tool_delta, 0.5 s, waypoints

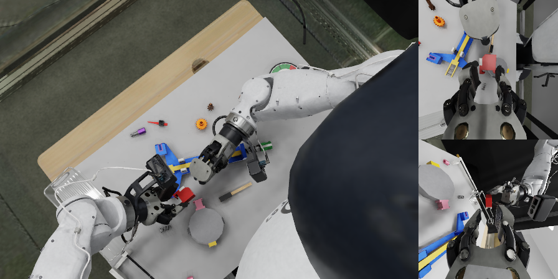R -22 924 76, -58 3 -81, -30 -94 18, 32. L -74 924 29, 68 70 23, 59 -33 -74, 35. Camera 1082, 0 98 18, 100 0 0

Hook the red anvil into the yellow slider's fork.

R500501538500499499499 L500500500500500500465
